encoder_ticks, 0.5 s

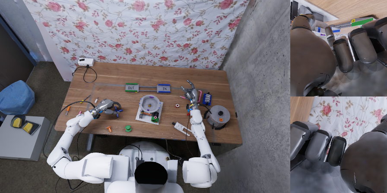R joints -53 -33 -14 -83 35 18 -4, 658 -262 201, 56 83 8, -80 51 31, 94, tips -72 -111 227, -73 -228 226, -21 -142 134, -1 -145 130, 17 -145 120. L joints 59 60 18 -80 15 -47 5, 467 226 100, 8 -56 -83, 96 -17 21, 27, tips -75 150 215, -76 187 216, -35 150 115, -15 151 116, 7 157 113. Camera -93 26 1264, 51 0 -86, 5 -100 2
1443,1668,1889,1107,2446,2256,2001,94,-72,-111,227,-73,-228,226,-21,-142,134,-1,-145,130,17,-145,120,2714,2726,2253,1138,2216,1513,2103,27,-75,150,215,-76,187,216,-35,150,115,-15,151,116,7,157,113

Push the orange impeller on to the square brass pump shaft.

1443,1668,1889,1107,2446,2256,2001,94,-72,-111,227,-73,-228,226,-21,-142,134,-1,-145,130,17,-145,120,2871,2845,2133,988,2436,1561,2234,28,-75,150,215,-76,187,216,-35,150,115,-15,151,116,7,157,113
